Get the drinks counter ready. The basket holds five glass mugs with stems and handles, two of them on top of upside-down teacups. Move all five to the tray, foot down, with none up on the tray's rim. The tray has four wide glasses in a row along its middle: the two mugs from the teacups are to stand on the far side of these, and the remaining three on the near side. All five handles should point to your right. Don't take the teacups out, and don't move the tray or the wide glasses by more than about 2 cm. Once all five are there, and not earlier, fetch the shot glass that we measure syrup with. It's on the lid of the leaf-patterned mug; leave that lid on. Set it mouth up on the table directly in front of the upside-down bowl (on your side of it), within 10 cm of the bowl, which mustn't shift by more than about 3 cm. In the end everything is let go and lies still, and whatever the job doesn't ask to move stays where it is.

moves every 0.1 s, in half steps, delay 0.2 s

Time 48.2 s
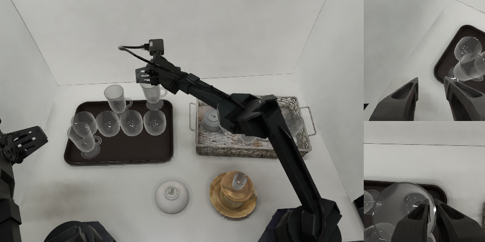C554 R478665411491583556599503512004 L395637328461571558583499556030

R496562496502494494497
R496544496502494494497
R496532496503496492497
R496526498502496494497
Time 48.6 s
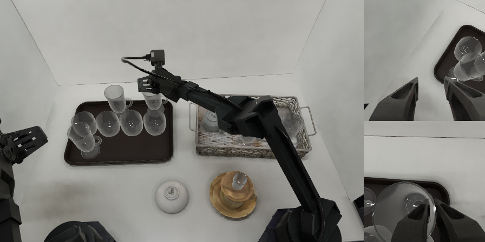C554 R478674411491582556599503512004 L395637328461571558583499556030

R496524498500494494497
R496522498502494494497
R494524496502494494497
R496518498502494494497
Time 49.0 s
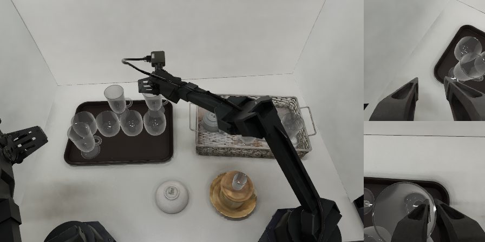C554 R478676411492582556599502511004 L395637328461571558583499556030

R496512496
R498512494
R498512496
R500510496
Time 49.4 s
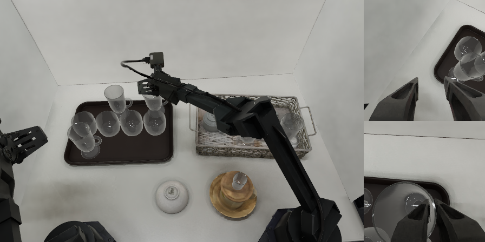C554 R478676411492582557599501513004 L395637328461571558583499556030

R500510496
R500510496
R500510496
R500510496
R500510496
R500510496
R500510496
R500510496
R500510496
R500508496
R500510496
R502512496494502504498
R506514496489502507497
R506516498489502507498
R504514496489500507498
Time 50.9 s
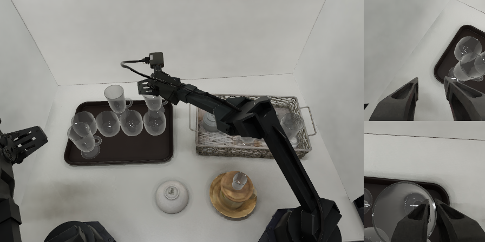C554 R478676412491582557599501514004 L395637328461571558583499556030

R502514494492500503528
R499512492494500502528
R496504494498500502520
R500494500
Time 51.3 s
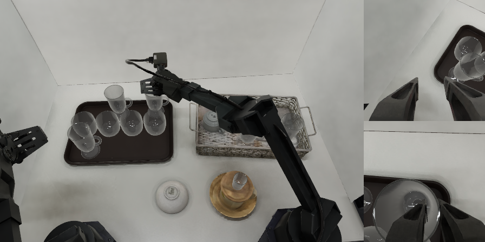C554 R479679412489584553599505514019 L395637328461571558583499556030

R502492502
R500490502
R502490504
R502476504
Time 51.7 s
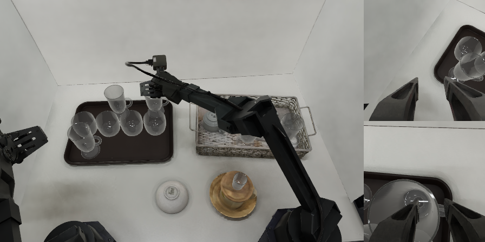C554 R478680411488585552599505514031 L395637328461571558583499556030

R502464502
R500440502
R498420506
R510418501502498502500
R526422498500496500500
